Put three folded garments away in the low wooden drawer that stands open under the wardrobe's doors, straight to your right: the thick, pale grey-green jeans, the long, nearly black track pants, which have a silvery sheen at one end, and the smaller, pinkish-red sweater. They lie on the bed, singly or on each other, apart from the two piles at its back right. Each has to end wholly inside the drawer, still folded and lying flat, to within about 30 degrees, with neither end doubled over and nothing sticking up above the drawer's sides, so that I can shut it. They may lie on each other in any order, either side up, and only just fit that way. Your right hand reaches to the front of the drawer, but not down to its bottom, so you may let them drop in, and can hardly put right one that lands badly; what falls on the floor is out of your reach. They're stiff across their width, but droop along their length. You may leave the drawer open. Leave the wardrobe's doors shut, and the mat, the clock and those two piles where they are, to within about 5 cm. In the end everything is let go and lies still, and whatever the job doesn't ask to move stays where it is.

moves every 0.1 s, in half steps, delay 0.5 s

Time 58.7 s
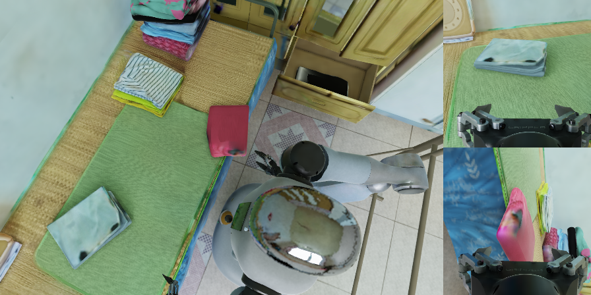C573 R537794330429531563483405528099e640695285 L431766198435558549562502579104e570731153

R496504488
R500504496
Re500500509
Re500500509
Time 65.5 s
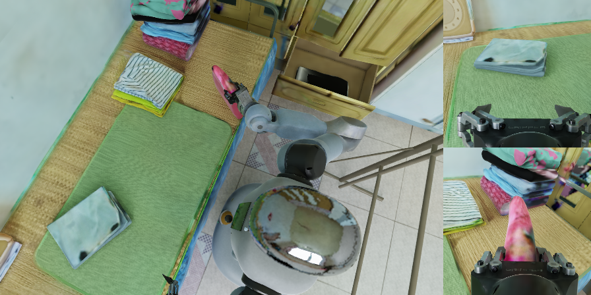C573 R507751403470553579587480546045e618727331 L431766198435558549562502579104e570731153

R544490549502512504490
R557488560500516504490e521466500
R538490541500510504490e521450514
R539486543504510503490
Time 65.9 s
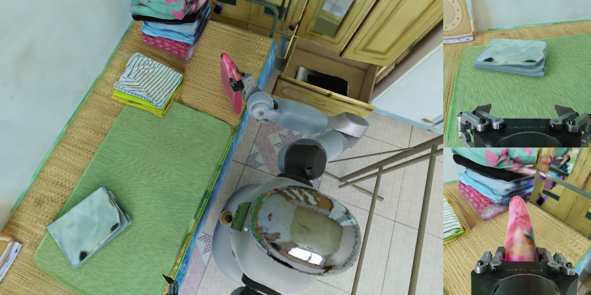C573 R515749414477554581592486536045e619724333 L431766198435558549562502579104e570731153

R546492548504512503490
R556490558505514504490e516466500
R540490540502510504490e516454509
R540488540503510501490
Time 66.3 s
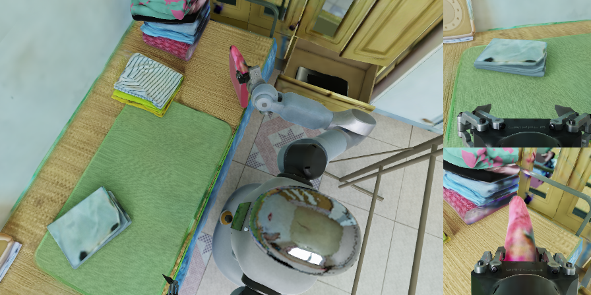C573 R523748422482554582595488528045e622719334 L431766198435558549562502579104e570731153

R546488548504512503490
R556488558505514504490
R539488543502510504490e509474504
R541488542502510504490e509468509
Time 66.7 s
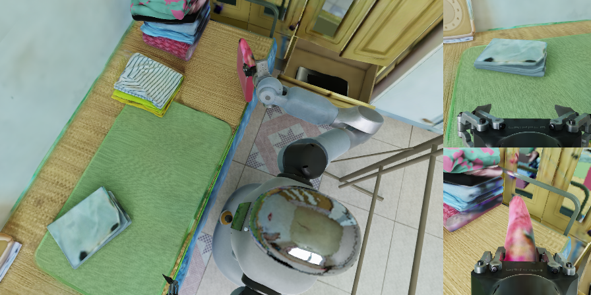C573 R532749430487554583597490521045e625714333 L431766198435558549562502579104e570731153

R545486551504510503490
R558488557505514504490
R540488540504510503490
R540488540504510503490e501486506
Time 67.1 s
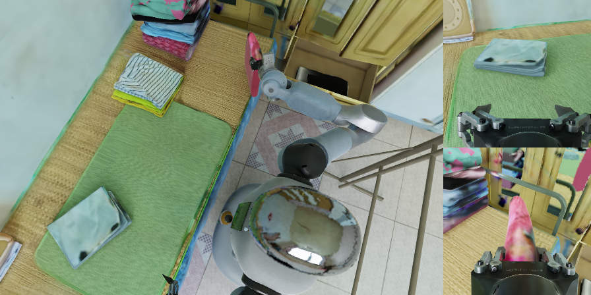C573 R541749438493554584599492513045e626711334 L431766198435558549562502579104e570731153

R545486551503512505490e499484512
R556486558503514505490
R538486541504510503490
R536486542504510503490
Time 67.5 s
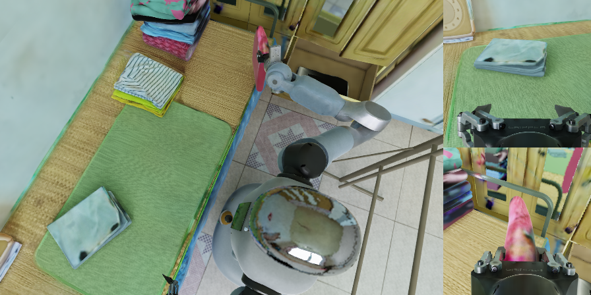C573 R550749446498554584600493507045e627708334 L431766198435558549562502579104e570731153

R541484551503512505490
R554484559503514505490
R536486542504508503490
R539488538504508503490
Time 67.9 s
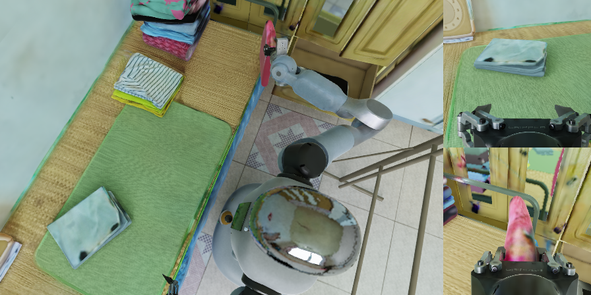C573 R559749454504554584600495499045e627706335 L431766198435558549562502579104e570731153

R548488542504510503490e498486510
R563486550505514504490e498486513
R541488535504510503490
R546492527503508501490
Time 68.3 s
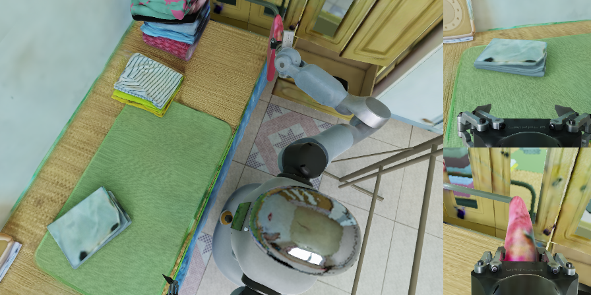C573 R567749463509554584600497491045e626706337 L431766198435558549562502579104e570731153

R555494530504508503490
R573494534504512503490
R552492524503508501490
R551492518503506501490
